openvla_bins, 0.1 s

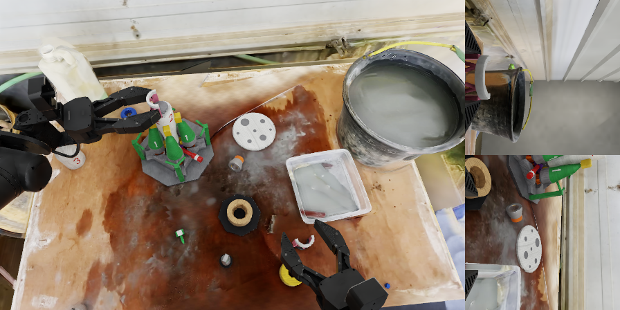R 145 161 650, -36 -61 71, 93 -30 21, 73. L -168 -106 646, 97 -24 10, 26 86 -44, 45. Camera 761, 0 -44 -90

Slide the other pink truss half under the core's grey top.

134 134 129 132 130 135 169 128 128 128 128 128 128 0
